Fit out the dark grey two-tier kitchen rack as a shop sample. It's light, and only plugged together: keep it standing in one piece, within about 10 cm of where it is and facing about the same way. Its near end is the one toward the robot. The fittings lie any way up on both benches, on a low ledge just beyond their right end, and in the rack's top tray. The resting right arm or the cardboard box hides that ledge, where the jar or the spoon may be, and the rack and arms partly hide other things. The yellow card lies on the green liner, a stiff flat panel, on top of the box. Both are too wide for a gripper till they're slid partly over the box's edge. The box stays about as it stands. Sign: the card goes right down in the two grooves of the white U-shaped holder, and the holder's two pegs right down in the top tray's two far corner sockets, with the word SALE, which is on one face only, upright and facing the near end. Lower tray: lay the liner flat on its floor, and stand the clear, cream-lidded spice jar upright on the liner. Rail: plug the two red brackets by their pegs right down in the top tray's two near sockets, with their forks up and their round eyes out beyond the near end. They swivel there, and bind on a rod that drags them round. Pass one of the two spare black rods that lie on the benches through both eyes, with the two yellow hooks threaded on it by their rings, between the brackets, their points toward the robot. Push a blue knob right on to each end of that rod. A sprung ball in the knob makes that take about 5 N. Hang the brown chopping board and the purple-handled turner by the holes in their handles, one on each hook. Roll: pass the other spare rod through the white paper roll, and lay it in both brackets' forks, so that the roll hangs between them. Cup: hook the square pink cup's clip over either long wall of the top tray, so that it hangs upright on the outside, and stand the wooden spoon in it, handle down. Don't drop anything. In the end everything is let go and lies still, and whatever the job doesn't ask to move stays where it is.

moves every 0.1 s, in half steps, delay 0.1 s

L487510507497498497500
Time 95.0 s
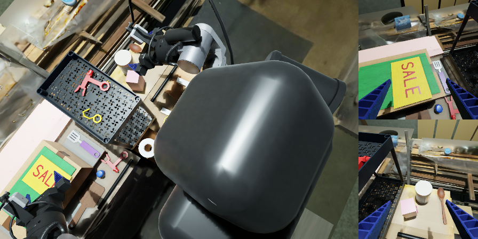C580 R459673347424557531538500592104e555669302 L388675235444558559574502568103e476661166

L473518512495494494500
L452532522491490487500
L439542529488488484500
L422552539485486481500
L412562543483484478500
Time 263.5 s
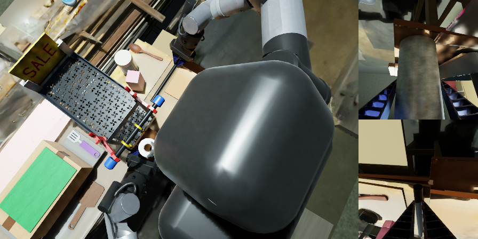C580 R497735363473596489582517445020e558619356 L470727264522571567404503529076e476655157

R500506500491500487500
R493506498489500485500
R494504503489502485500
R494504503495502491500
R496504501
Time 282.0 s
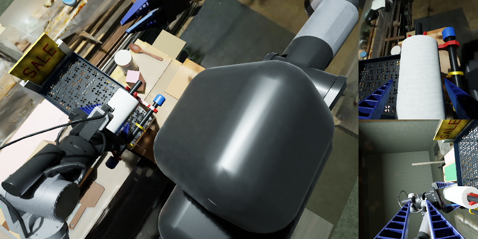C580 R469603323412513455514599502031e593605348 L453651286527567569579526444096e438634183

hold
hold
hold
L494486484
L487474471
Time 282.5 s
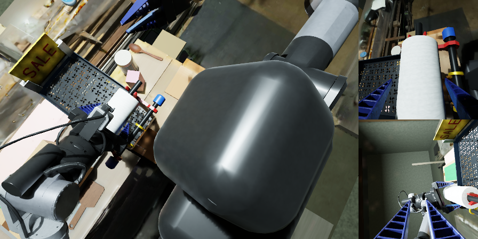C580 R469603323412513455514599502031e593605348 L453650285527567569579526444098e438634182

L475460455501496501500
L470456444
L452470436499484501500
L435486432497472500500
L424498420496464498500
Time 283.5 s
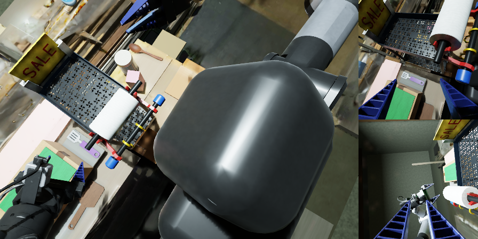C580 R469603323412513455514599502031e593605348 L421643251496570571596522483080e448627154

L399536438497454494500e525518485
L397544448500452494500e517522495
L401558463502454493500
L403568475500456492500
L407578488502458490500
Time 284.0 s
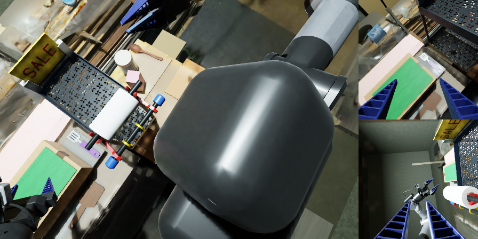C580 R469603323412513455514599502031e593605348 L394654237470571563595518525080e453631152

L408580498503460492500
L412588508505460490500
L413590512505460490500
L415590513505462490500
L412588513505462490500
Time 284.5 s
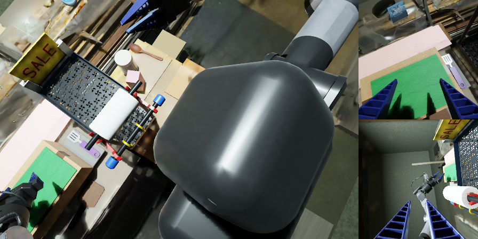C580 R469603323412513455514599502031e593605348 L370676237454572551580510559080e450639163

L419582512503464492500
L426574511505468493500
L439560507503474494500
L450550505503478494500
L466532504502484496500
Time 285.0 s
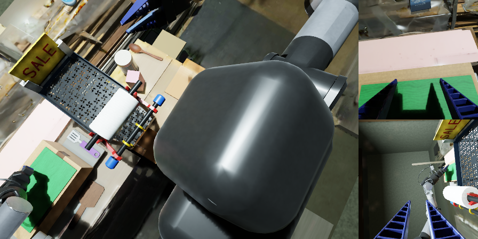C580 R469603323412513455514599502031e593605348 L351695240445574539561504579080e445644180

L477524502502488496500
L486510502
L496502501
hold
hold
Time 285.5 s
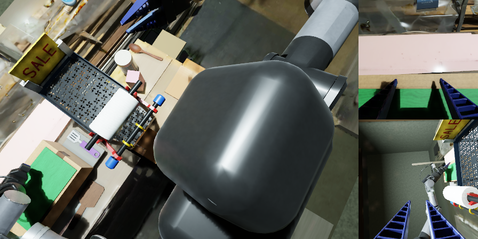C580 R469603323412513455514599502031e593605348 L347699240444575536555502583080e443643186

L500502500
L499508499
L500510497
L503512497
L501512499
L501512499
L500512497499500501500
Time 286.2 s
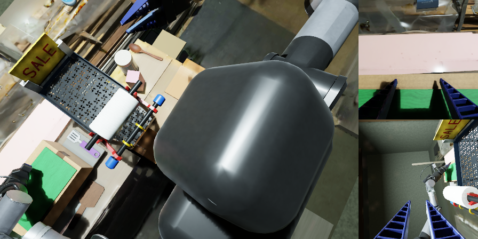C580 R469603323412513455514599502031e593605348 L347701240444574536555501583080e443644186

L500512497
L502512496
L502512496
L503514497
L503514497
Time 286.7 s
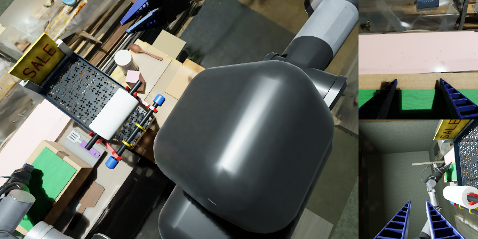C580 R469603323412513455514599502031e593605348 L347704240443574536555502583080e444644186

L501514499
L500514497
L501512499
L500500500
L500500500500500500500
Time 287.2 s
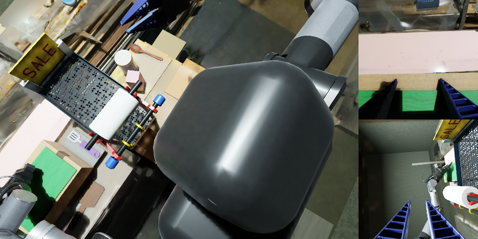C580 R469603323412513455514599502031e593605348 L347705240443574536555502583080e444645187

hold
hold
L501504499
L501508499
L513506491
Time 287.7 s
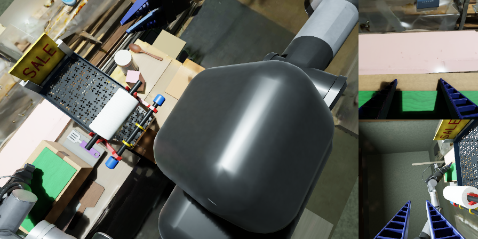C580 R469603323412513455514599502031e593605348 L346705240442573536555502583080e445645186

L526504481
L532504473
L532504473
L534506474
L535506473
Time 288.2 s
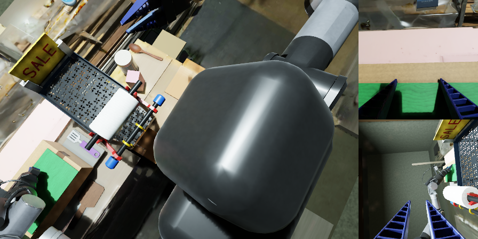C580 R469603323412513455514599502031e593605348 L352704237442573537555502583080e449648180

L532508473
L529510476
L524510478
L518512484
L516514485
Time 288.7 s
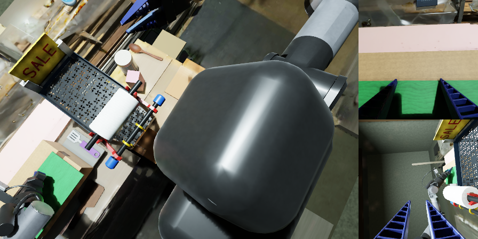C580 R469603323412513455514599502031e593605348 L358703233441572537556502583080e453650174

L518514484
L516514482
L516514482
L519514482
L519514482
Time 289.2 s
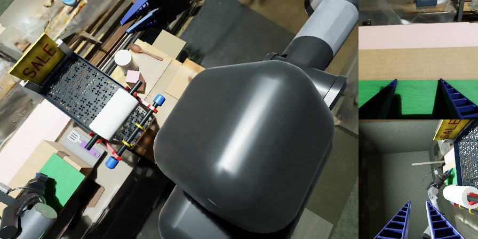C580 R469603323412513455514599502031e593605348 L360703232441572537556502583080e455651171

L513514485
L509514489
L509516489
L509516489
L509516489
L509516489
L509516489
L507516490
L503496492
L500476494
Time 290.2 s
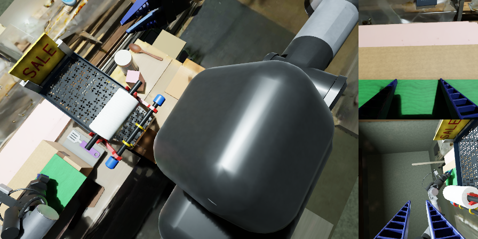C580 R469603323412513455514599502031e593605348 L361703231442572537556502583080e456651170

L507454490501498499500
L512434492508496503500
L530436470521490505500
L544438457534486507500
L555438439541482509500
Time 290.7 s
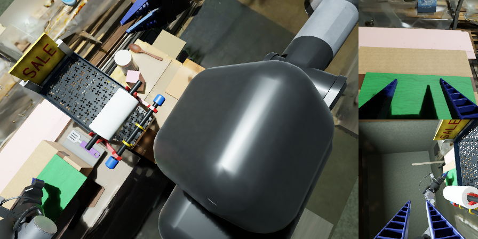C580 R469603323412513455514599502031e593605348 L366691227439568541551494586080e462650163

L562432437545480510500
L564432433546478509460
L564432436548478510460
L565448443552472509470
L567464449556468508489
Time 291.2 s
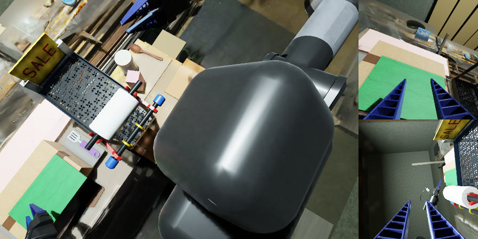C580 R469603323412513455514599502031e593605348 L382674212425541552537460584043e493655152

L567494466561464504500
L562518478561462501500
L554548502561462498500
L548566513558462495500e554474497
L543586526554466491500e486460429
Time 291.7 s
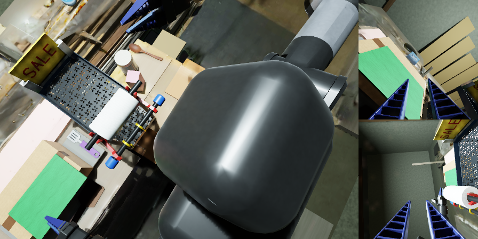C580 R469603323412513455514599502031e593605348 L396675207408512538514420558036e523659165

L545598534553468492500e466486455
L547608536551468488500e473518509
L539594540546472491500
L526566531536478494500
L519554523526484495500
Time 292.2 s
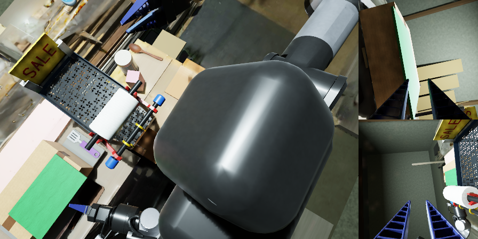C580 R469603323412513455514599502031e593605348 L405695213401505514498402520036e520659163

L512538513517488498500e477516516
L508526512513492499500e473510503
L502512509507498499500
L501504504
hold
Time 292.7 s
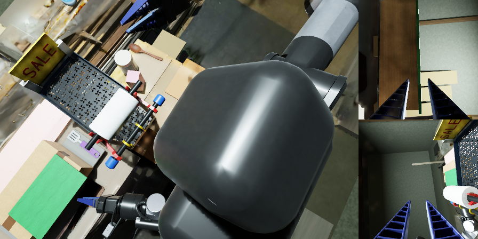C580 R469603323412513455514599502031e593605348 L408702216400506507495400506036e517663168

hold
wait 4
L482504501
L462510503
L453506502
L456504502e455508498
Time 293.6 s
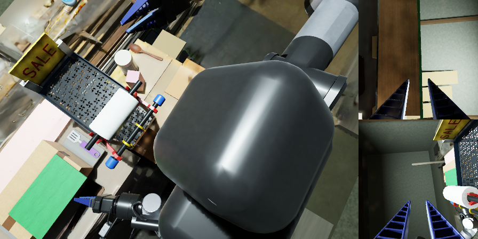C580 R469603323412513455514599502031e593605348 L403703216400506507495400506036e513664169

L462502503e455506492
L467500506
L483502505500500500463
L493500501500500500463
L499500501500500500478
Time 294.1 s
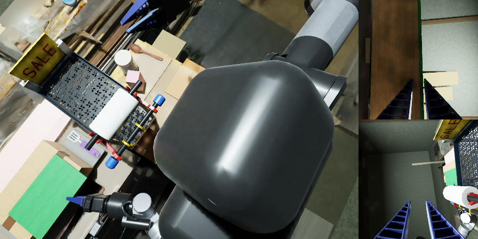C580 R469603323412513455514599502031e593605348 L396704217400506507495400506015e506666169

L499504501499500499492
L500506500500500497493
L500508500500500497494
L503510500
L503510500
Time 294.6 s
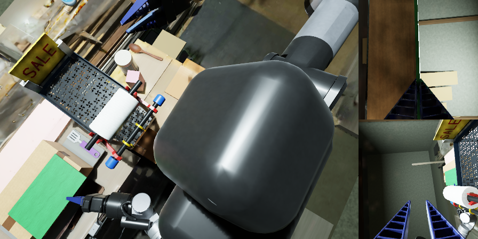C580 R469603323412513455514599502031e593605348 L395703217400505507495400507006e506665168

L503510500
L503510500
L503510500
L503510500
L503510500
L503510500
L507490496
L512470495
L513456499499508499494
L508446506497516500494
L501460518489532497494e486462431
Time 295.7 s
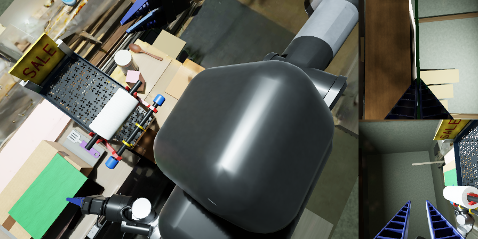C580 R469603323412513455514599502031e593605348 L398697217401508511493401509006e508662164

L497476532483546494494e461454419
L494480544478560493494
L494482552476568492494
L492480553473572492494
L492482553478562493494
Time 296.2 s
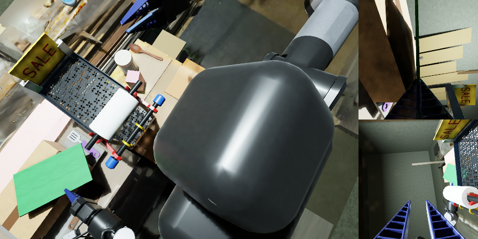C580 R469603323412513455514599502031e593605348 L398693228420522556495405529006e494647145

L489488529483542496494
L498494537486542497495e351384501
L496496525485538498495
L494490532486540499495
L495494524486536497495
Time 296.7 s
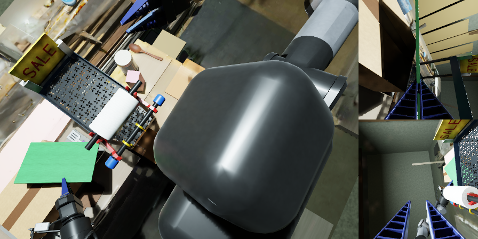C580 R469603323412513455514599502031e593605348 L397691237450535579505410543006e461621141

L489488529485538498495
L489492521487532498495
L487486531487540498495
L492494521487532498495
L486488526487534501495
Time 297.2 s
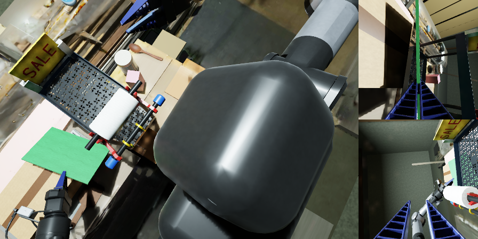C580 R469603323412513455514599502031e593605348 L397690244480547586516415550006e444609153

L496494531485540495495
L497500538489530497495
L501514537494518500495
L512524527497510500495
L510520523
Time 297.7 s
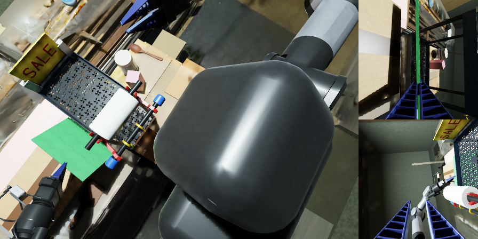C580 R469603323412513455514599502031e593605348 L398692251503555583527419553006e436609165

L504510510
L505502506
L500496503
L500496503
L500498503
L500498503
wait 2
L500482511
L498466518501498504495
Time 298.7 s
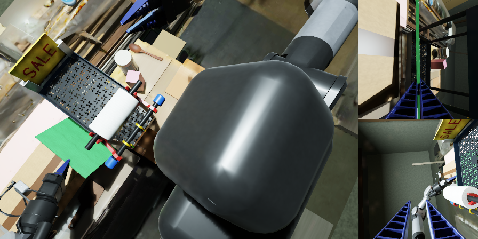C580 R469603323412513455514599502031e593605348 L399693253503555583527419553006e436610167

L502460526500500506495
L510468529500500503495
L524490541
L534514545
L543524550
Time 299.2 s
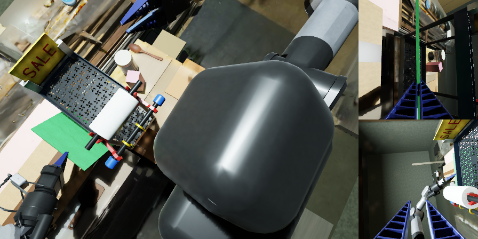C580 R469603323412513455514599502031e593605348 L401688261500555583529420553006e435607167

L543526550
L541532547504500499495
L539536545507500496495
L537542540506500495495
L531542539506500495495
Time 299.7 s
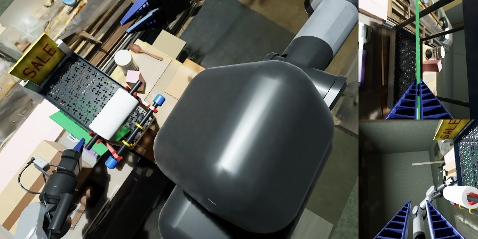C580 R469603323412513455514599502031e593605348 L412696273502553585528418550006e435615171

L530544538507498493495
L528544537507498493495
L526542531510498493495
L526538528512498492495
L523540525510498491495
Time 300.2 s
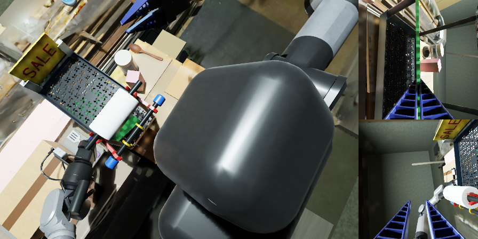C580 R469603323412513455514599502031e593605348 L420706283504545589523413543006e437629177

L523538525512498492495
L518532519510498493495
L514526515507498493495
L504512507
L501504501
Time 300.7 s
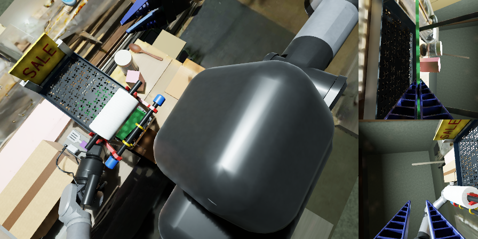C580 R469603323412513455514599502031e593605348 L425714288506537593517408536006e442641183

hold
hold
L505512506
L512524513499502499495
L515528513
L508528509
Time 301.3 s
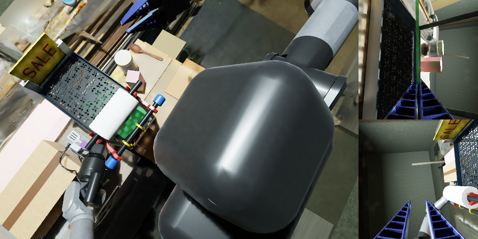C580 R469603323412513455514599502031e593605348 L427717290507537593516408536006e443643185

L503526503
L503526500
L501518499
L501508499
L504504499
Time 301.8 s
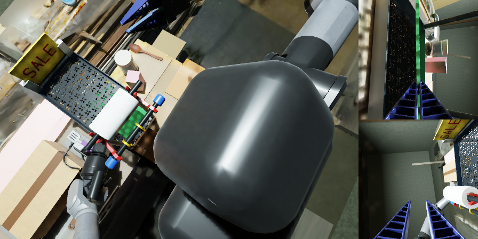C580 R469603323412513455514599502031e593605348 L427722291507537593516408536006e445646189

L504502499
L504502499
L503502497
L501504499
hold
hold
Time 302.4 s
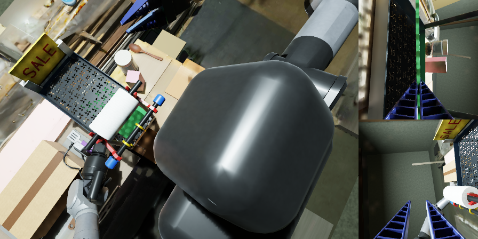C580 R469603323412513455514599502031e593605348 L427722291507537593516408536006e445646189

L503502500
L503502500
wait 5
L501502499500500500526
L501502499500500500526
L500500500500500500519
hold
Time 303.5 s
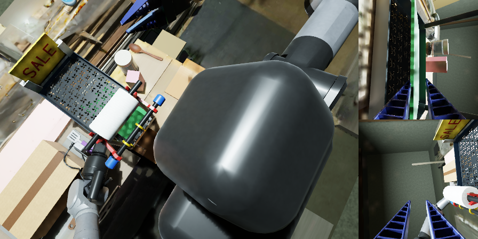C580 R469603323412513455514599502031e593605348 L427722291507538592516408536029e445646189

hold
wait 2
L500502500491500505500
L501504501484502512500
L503502503481504515500
L504504504478502515500
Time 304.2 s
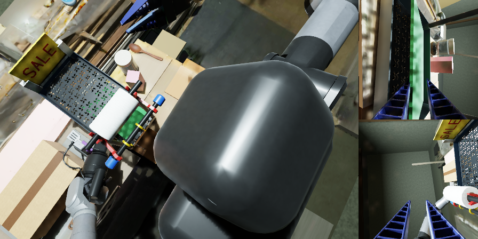C580 R469603323412513455514599502031e593605348 L427724291505546589522413544030e443643188

L503504500478502515500
L504504499480504516500
L500506497480504516500
L500506497478504515500
L492494488484504512500
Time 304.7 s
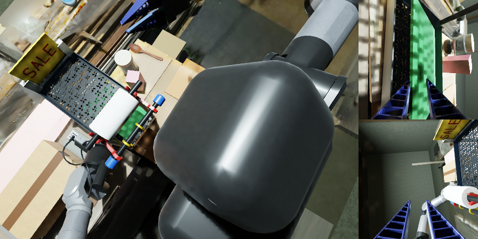C580 R469603323412513455514599502031e593605348 L427726290499563578534427560030e437634189

L488480484490504509500
L482478481494500505500
L486476485
L492488488
L497496497
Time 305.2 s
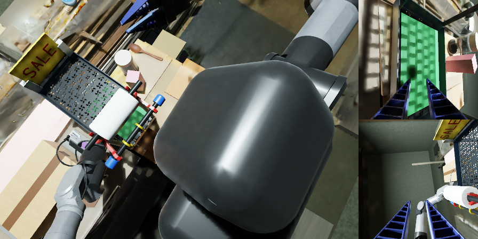C580 R469603323412513455514599502031e593605348 L424722286496568573539433564030e433625190

hold
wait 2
L496490484
L494478470
L488472454497498508519
L488472449494498517519
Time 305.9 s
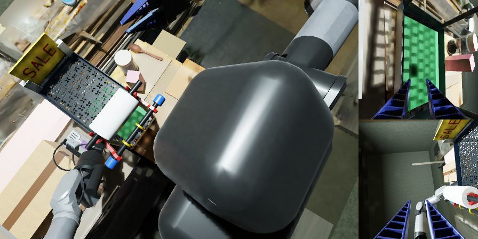C580 R469603323412513455514599502031e593605348 L423719282495568573539434564034e432622186

L484488453487494531511
L481506458484492542500
L482518457479490552500
L472524449476488560500
L482524457479490554500
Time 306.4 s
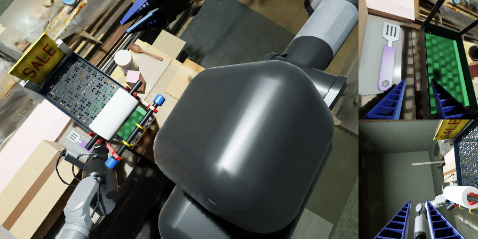C580 R469603323412513455514599502031e593605348 L415719269462570561553463576049e434622179

L483522458481490547500
L483520464484490539500
L487518468486492532500
L488514475489494524500
L492512483492496515500
